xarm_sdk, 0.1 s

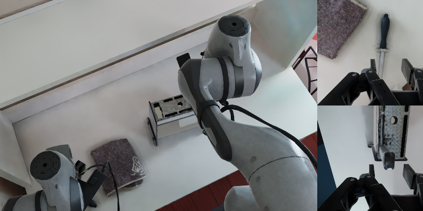R 385 -274 330, 3 2 -100, 99 -16 3, 48. L 330 226 186, 5 4 -100, -55 84 0, 43. Camera 53 59 1256, 35 -17 -92, -44 -90 0
right.set_servo_cartesian([384.9, -273.7, 330.2, 178.5, -1.1, 81.1])
right.set_gripper_position(467)
left.set_servo_cartesian([329.6, 226.1, 186.1, 179.7, 3.4, -146.8])
left.set_gripper_position(421)

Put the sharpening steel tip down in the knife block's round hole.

right.set_servo_cartesian([384.4, -290.5, 338.5, 177.7, -7.8, 78.6])
right.set_gripper_position(469)
left.set_servo_cartesian([323.7, 236.9, 157.9, 179.9, 0.1, -146.8])
